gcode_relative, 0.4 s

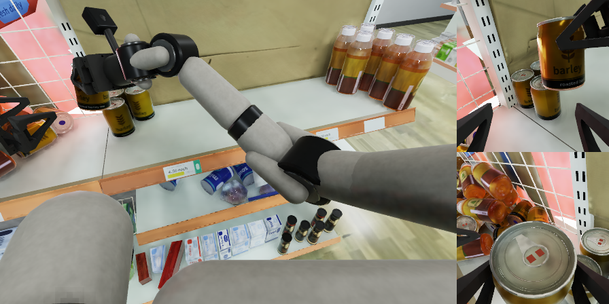R 516 363 190, 34 88 -33, 84 -45 -31, 65. L 439 453 164, 89 -44 -10, -45 -88 -13, 78. Base. Camera 61 59 422, 70 1 -71, 0 -100 -2

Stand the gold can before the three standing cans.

T1 G91 G1 X8.9 Y-40.0 Z-11.9 A-4.1 B-6.5 C1.3 S51.1
T2 G91 G1 X6.6 Y8.1 Z-6.9 A4.9 B6.5 C2.1 S79.6
M100 (base) 0.0 0.0 -0.1
